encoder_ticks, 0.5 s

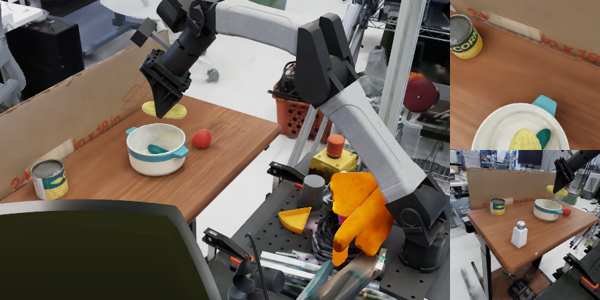R joints -5 139 138 -57 -25 -26, 562 4 125, 52 37 -77, 49 -87 -9, 30. Camera -110 744 687, 47 -68 -56, -82 -57 0
1990,3630,3623,1403,1767,1756,30

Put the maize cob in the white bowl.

2037,3666,3543,1512,1824,1905,16
